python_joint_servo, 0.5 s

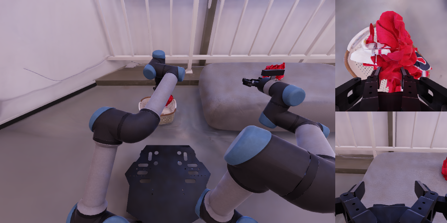R joints -219 -83 106 -175 -49 -19, 670 -420 510, 93 8 -36, 9 -100 0, 85. L joints -200 -43 40 -86 -90 105, 797 107 311, 0 0 -100, -82 58 0, 30. Camera -42 44 1002, 69 1 -73, 1 -100 -1
right.servo_j([-3.827, -1.449, 1.853, -3.047, -0.859, -0.338])
right.gripper.move(0.085)
left.servo_j([-3.483, -0.754, 0.699, -1.508, -1.568, 1.840])
left.gripper.move(0.030)

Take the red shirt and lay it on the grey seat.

right.servo_j([-3.718, -1.625, 2.099, -3.048, -0.712, -0.446])
left.servo_j([-3.631, -0.895, 0.661, -1.334, -1.566, 1.912])
left.gripper.move(0.000)
